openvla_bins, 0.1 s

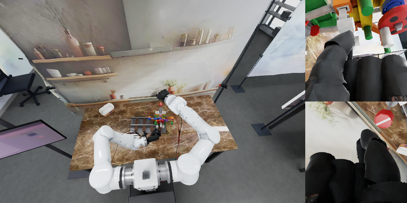R 75 -12 996, -28 48 83, 22 88 -43, 0, tips 23 -139 197, 22 -143 178, -24 -127 100, -12 -128 91, 9 -120 81. L 46 275 1195, 27 -51 81, 93 -9 -37, 0, tips -2 144 192, -7 137 181, -28 125 101, -16 123 93, 2 118 87. Camera 1262, -2 -62 -79

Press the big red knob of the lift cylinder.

128 128 128 128 128 128 0 128 128 128 128 128 128 128 128 128 128 128 128 128 128 128 129 127 128 129 129 128 0 128 128 128 128 128 128 128 128 128 128 128 128 128 128 128
